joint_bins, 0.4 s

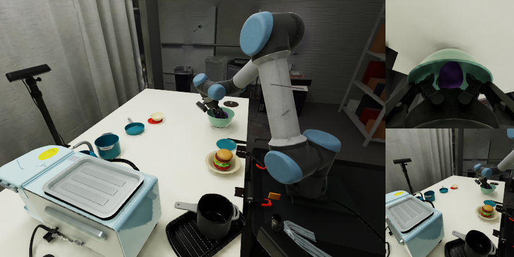R joints -228 -61 106 -133 -120 -87, 396 -419 58, -39 -32 -86, 64 -77 0, 85. Camera 298 660 608, 21 -83 -51, -97 -24 0

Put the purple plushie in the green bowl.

131 108 114 163 128 131 254
